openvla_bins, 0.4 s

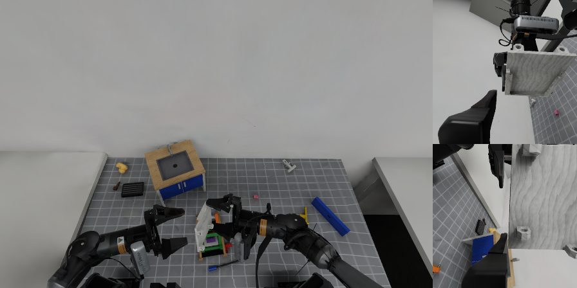R -14 197 632, -95 -9 29, -6 -88 -47, 83. L -92 220 594, 96 -16 22, 4 88 48, 99. Camera 965, 0 -63 -78

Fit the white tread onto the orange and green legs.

128 130 127 128 127 127 111 128 128 128 128 128 128 254
